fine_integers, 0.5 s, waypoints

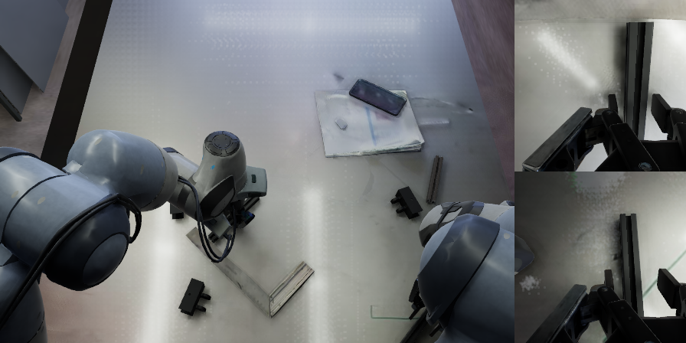R 215 -434 48, -40 32 -86, 65 76 -2, 49. L 459 16 20, 1 -1 -100, 64 77 0, 40. Camera -59 -81 1105, 52 3 -85, 6 -100 0
21515,-43434,4766,-9177,-24612,-2278,4946,45937,1557,1977,10593,29468,-62,4022

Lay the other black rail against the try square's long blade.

20985,-42717,2308,-9071,-24847,-2471,5008,49117,1945,9896,11157,29213,-692,4429
